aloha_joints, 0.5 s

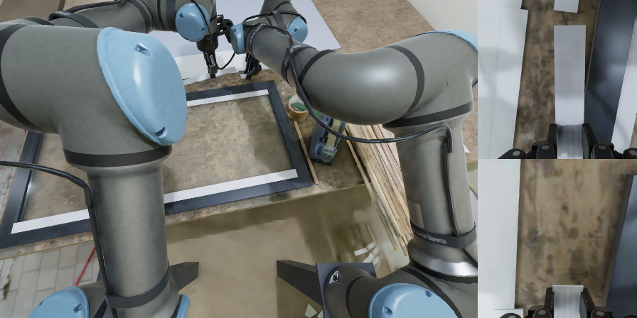R joints -69 -148 -52 -67 106 100, 805 -51 28, -6 26 -96, -98 -20 0, 26. L joints -96 -136 -63 -71 92 65, 758 96 79, 0 0 -100, -95 -32 1, 26. Camera 121 -1 650, 41 -1 -91, -1 -100 1
[-1.678, -2.373, -1.105, -1.234, 1.597, 1.138, 0.29, -1.198, -2.578, -0.906, -1.167, 1.858, 1.752, 0.30]

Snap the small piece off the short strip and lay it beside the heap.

[-1.667, -2.353, -1.137, -1.222, 1.597, 1.123, 0.00, -1.157, -2.585, -0.896, -1.186, 1.744, 1.786, 0.00]
